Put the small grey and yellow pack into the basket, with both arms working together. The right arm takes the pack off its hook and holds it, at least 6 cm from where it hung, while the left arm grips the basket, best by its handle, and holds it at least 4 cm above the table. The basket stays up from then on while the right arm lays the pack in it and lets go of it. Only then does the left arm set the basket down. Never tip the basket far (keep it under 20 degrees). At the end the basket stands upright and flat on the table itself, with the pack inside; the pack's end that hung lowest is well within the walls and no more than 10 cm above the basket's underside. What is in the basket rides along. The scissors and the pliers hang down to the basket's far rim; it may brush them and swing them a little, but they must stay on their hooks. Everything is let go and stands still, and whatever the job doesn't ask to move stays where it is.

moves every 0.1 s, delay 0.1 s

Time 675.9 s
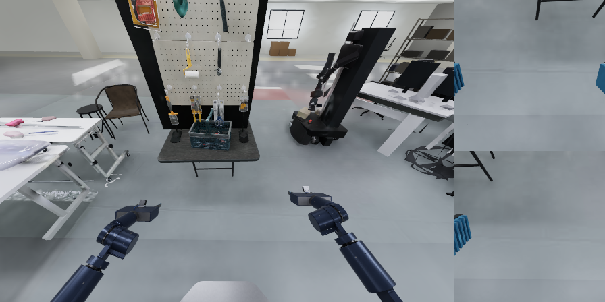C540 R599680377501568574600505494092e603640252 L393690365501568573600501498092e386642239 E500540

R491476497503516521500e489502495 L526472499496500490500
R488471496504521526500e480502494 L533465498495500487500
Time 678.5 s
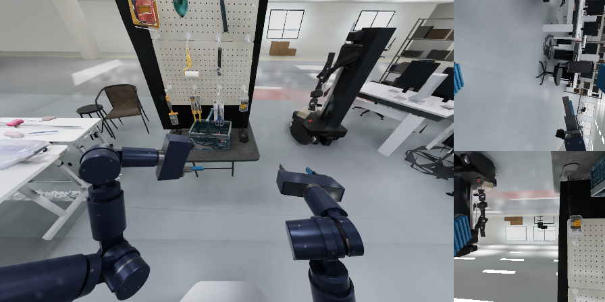C540 R561604352515540591401500516092e553629242 L477600361577545545541411519092e419622287 E500540

hold
B505501500
B510501501
B515502502
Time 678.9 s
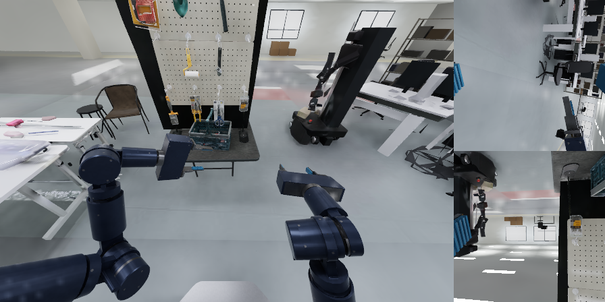C540 R561604352515540591401500516092e553629242 L477600361577545545541411519092e419622287 E500540

B518502502
B520502502
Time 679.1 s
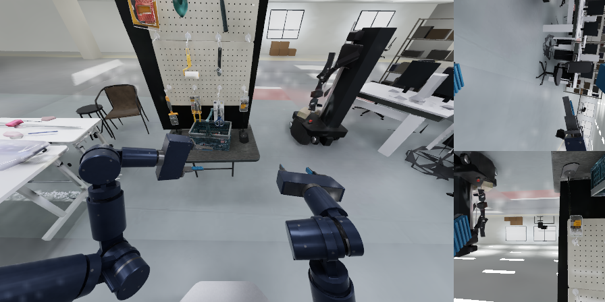C540 R561604352515540591401500516092e553629242 L477600361577545545541411519092e419622287 E500540

B520502502
B520503502
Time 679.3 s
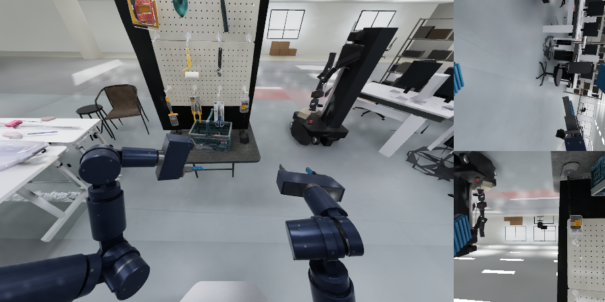C540 R561604352515540591401500516092e553629242 L477600361577545545541411519092e419622287 E500540

B521503503
B521503503
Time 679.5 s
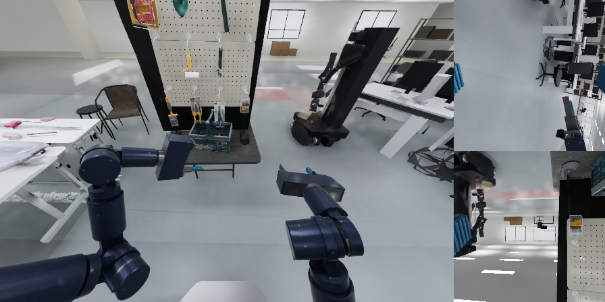C540 R561604352515540591401500516092e553629242 L477600361577545545541411519092e419622287 E500540

B521503503
B520502503
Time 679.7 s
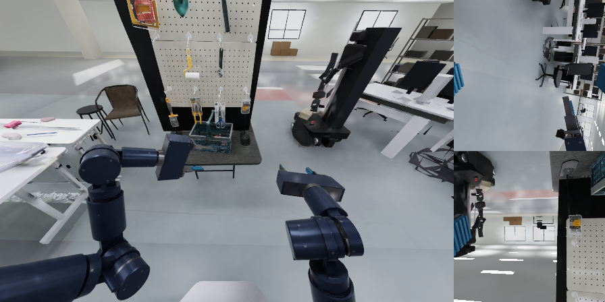C540 R561604352515540591401500516092e553629242 L477600361577545545541411519092e419622287 E500540

B520502503
B520502503
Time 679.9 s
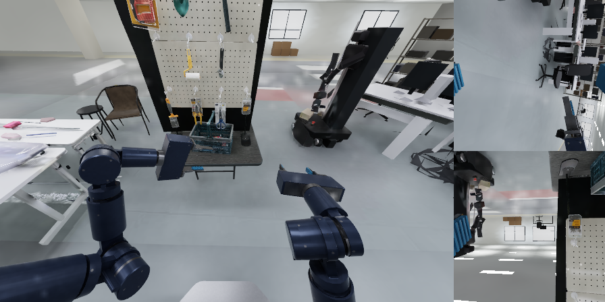C540 R561604352515540591401500516092e553629242 L477600361577545545541411519092e419622287 E500540

B520503503
B520503503
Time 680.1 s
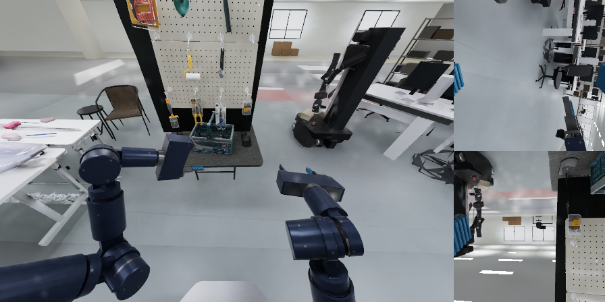C540 R561604352515540591401500516092e553629242 L477600361577545545541411519092e419622287 E500540

B521503502
B521503502
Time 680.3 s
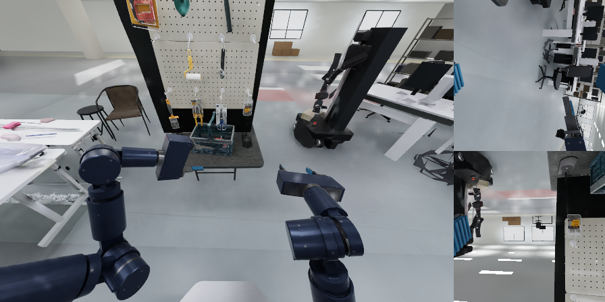C540 R561604352515540591401500516092e553629242 L477600361577545545541411519092e419622287 E500540

B521503502
B521503503
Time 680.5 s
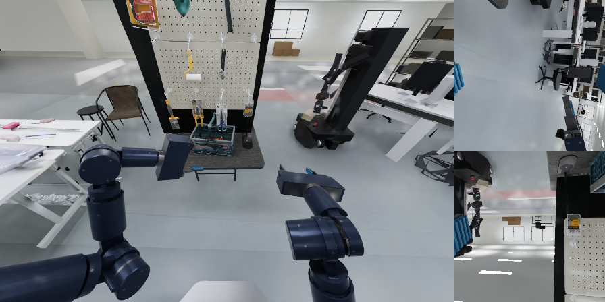C540 R561604352515540591401500516092e553629242 L477600361577545545541411519092e419622287 E500540

B520502503
B520502503
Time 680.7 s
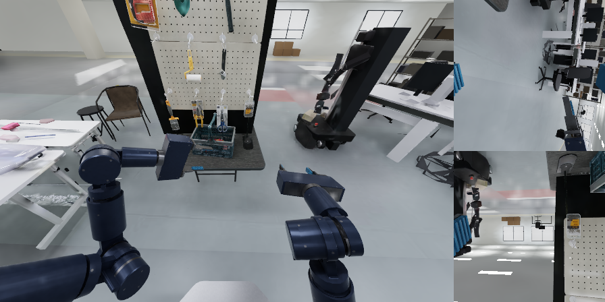C540 R561604352515540591401500516092e553629242 L477600361577545545541411519092e419622287 E500540

B520502503
B520503503
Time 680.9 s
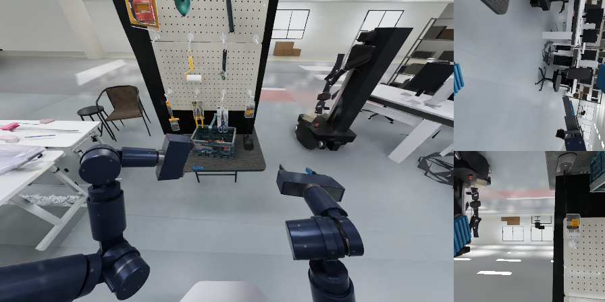C540 R561604352515540591401500516092e553629242 L477600361577545545541411519092e419622287 E500540

B520503503
B521503503
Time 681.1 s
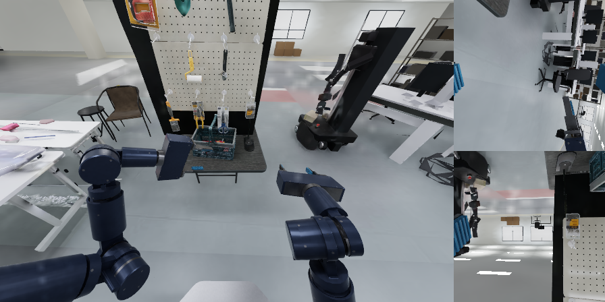C540 R561604352515540591401500516092e553629242 L477600361577545545541411519092e419622287 E500540

B521503502
B521503502
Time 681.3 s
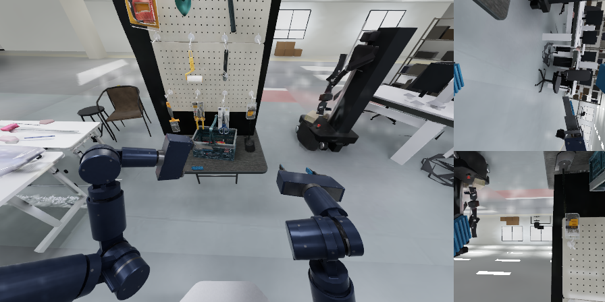C540 R561604352515540591401500516092e553629242 L477600361577545545541411519092e419622287 E500540

B521502503
B520502503
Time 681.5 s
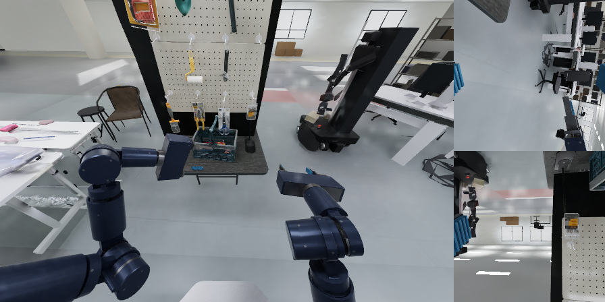C540 R561604352515540591401500516092e553629242 L477600361577545545541411519092e419622287 E500540

B520502503
B520503503
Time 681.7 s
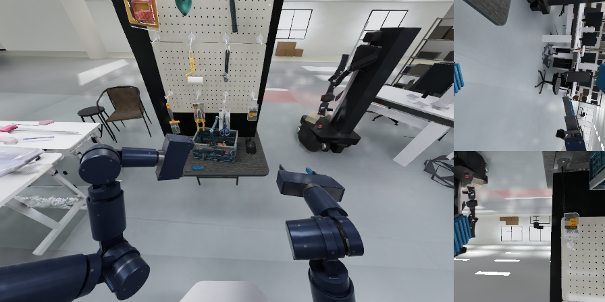C540 R561604352515540591401500516092e553629242 L477600361577545545541411519092e419622287 E500540

B520503503
B520503503
